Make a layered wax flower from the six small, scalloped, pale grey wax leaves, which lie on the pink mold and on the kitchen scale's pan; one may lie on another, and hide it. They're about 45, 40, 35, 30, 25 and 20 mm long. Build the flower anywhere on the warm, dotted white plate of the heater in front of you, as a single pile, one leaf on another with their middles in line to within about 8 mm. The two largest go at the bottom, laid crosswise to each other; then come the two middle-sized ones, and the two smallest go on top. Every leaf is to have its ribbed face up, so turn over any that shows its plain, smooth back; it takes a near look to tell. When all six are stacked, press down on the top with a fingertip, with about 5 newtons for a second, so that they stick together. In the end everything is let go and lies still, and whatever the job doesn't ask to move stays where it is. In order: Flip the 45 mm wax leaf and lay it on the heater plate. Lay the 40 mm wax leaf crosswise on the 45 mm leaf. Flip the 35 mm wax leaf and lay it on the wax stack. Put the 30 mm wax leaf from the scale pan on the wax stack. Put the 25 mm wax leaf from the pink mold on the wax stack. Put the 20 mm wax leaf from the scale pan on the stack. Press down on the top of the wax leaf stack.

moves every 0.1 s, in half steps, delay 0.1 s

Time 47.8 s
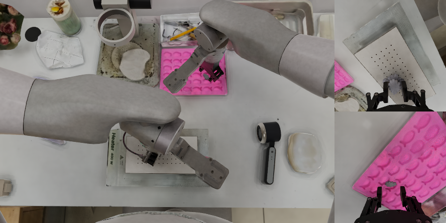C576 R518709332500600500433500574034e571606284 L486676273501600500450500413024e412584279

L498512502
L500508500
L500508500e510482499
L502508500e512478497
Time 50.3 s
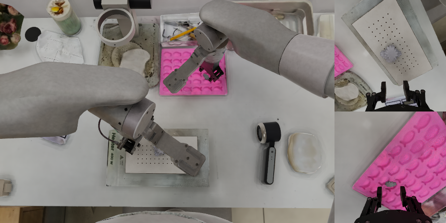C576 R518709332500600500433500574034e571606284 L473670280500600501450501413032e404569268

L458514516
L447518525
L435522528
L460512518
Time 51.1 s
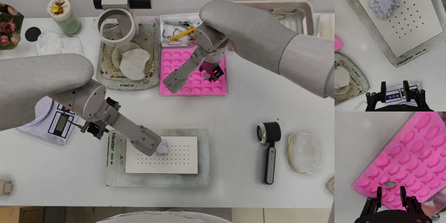C576 R518709332500600500433500574034e571606284 L453677289500600501451501413032e389575259

L460516516498496500500
L445518525e466536477
L433522530e460544472
L462516514
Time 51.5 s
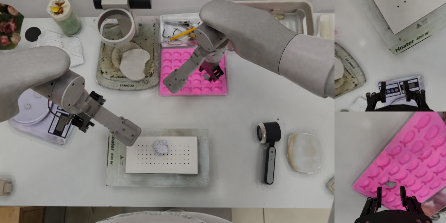C576 R518709332500600500433500574034e571606284 L443680293500600501451501413032e384579255

L460516516500496500500
L445522525
L433526528e474536477
L458516514e481532484
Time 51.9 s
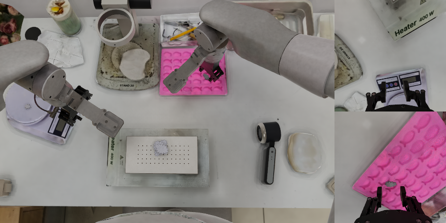C576 R518709332500600500433500574034e571606284 L432684299500600501452501413032e380584251

L462516514498494500500
L447520525
L433524528
L456516516e487526487
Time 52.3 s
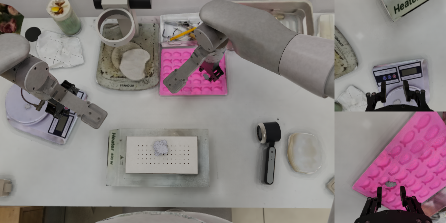C576 R518709332500600500433500574034e571606284 L422688303500600500453501412032e377588248

L456516516e487528487
L448522521
L435526528
L458516518
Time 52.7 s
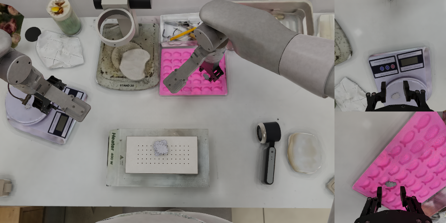C576 R518709332500600500433500574034e571606284 L412691308501600501453501412032e375592246

L456516516500496500500
L444520523
L431526526
L456518516e498520502
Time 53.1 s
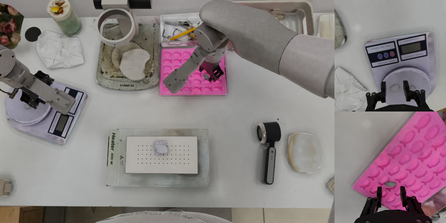C576 R518709332500600500433500574034e571606284 L404694311501600501454501411032e375593247

L465516513e500520502
L464516515498498500500
L460516514
L473512513
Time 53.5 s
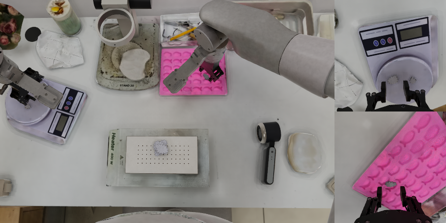C576 R518709332500600500433500574034e571606284 L396698314501600500455500411032e375596247

L477510510
L483508506
L490512503
L494514501
